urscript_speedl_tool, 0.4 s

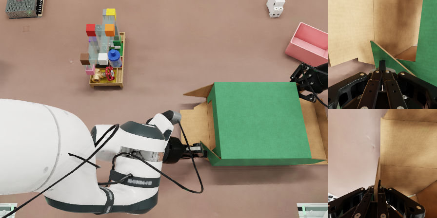R 395 757 393, -64 77 3, 5 9 -100, 4. L 125 777 188, 79 60 6, 61 -80 -3, 0. Camera 834, 1 92 40, 100 -1 0

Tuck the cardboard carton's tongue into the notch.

speedl(in_tool([0.000, 0.003, 0.002, 0.00, 0.00, 0.00]), a=5) # right
rq_move(254) # right
speedl(in_tool([0.009, 0.011, 0.004, 0.01, 0.00, 0.01]), a=5) # left
rq_move(254) # left
